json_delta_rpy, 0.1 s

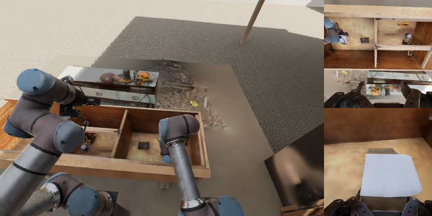R 487 -80 38, 55 -8 -83, -15 -99 -1, 77. L 378 360 813, 52 0 -85, 0 100 -1, 78. Camera -75 -1 1329, 66 1 -75, 5 -100 3

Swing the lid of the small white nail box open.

{"right": {"position": {"x": 2.1, "y": 5.1, "z": 5.0}, "rotation": {"roll": -0.1, "pitch": 0.1, "yaw": 2.3}, "grip": 0.87}, "left": {"grip": 0.88}}
